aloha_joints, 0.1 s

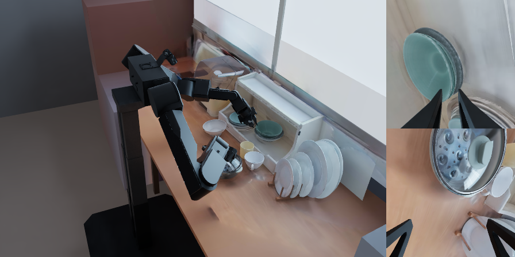R joints -7 60 37 -125 6 52 41, 384 -253 138, 43 15 -89, 80 39 46, 99. L joints 48 -8 -50 58 -26 -51 -32, 708 43 107, 55 -14 -82, -79 22 -57, 22. Torso joints 40. Base. Camera -251 -1416 1253, 31 77 -56, 93 -37 0
[0.844, -0.139, -0.866, 1.016, -0.448, -0.895, -0.566, 0.22, -0.126, 1.051, 0.648, -2.182, 0.113, 0.915, 0.722, 0.99, 0.040, 0.000, 0.000, 0.000]

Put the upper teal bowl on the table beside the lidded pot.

[0.853, -0.127, -0.884, 0.966, -0.471, -0.865, -0.526, 0.22, -0.126, 1.051, 0.648, -2.182, 0.113, 0.915, 0.722, 1.00, 0.040, 0.000, 0.000, 0.000]
